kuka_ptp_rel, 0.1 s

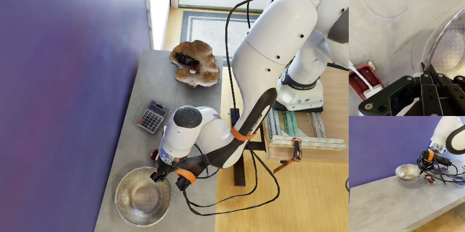R joints 37 32 2 -116 8 168 72, 526 428 125, 21 25 -94, 61 72 33, 3. Camera 470 595 937, 3 -46 -89, -100 -7 0

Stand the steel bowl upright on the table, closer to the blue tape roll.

PTP_REL {A1 0.05, A2 -0.01, A3 -0.02, A4 0.05, A5 0.00, A6 -0.05, A7 0.03}
GRIP(0.2)
